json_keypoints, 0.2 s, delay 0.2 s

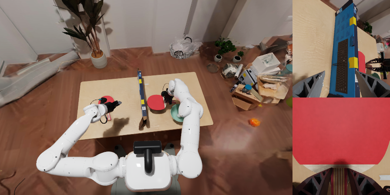R 557 -193 93, 1 22 -97, 100 7 3, 26. L 450 191 270, 57 -50 -65, 9 -75 66, 43. Camera -89 20 1301, 50 -3 -87, -4 -100 1
{"right": {"points": [556.1, -219.7, 210.0, 534.2, -194.6, 92.4, 580.2, -191.4, 93.6]}, "left": {"points": [381.0, 250.6, 348.4, 452.7, 166.9, 291.3, 447.0, 214.3, 249.7]}}

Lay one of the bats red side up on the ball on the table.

{"right": {"points": [554.2, -219.8, 169.6, 545.7, -192.7, 52.6, 565.7, -191.3, 53.2]}, "left": {"points": [393.3, 268.9, 325.2, 462.0, 197.4, 250.5, 452.8, 251.3, 217.6]}}
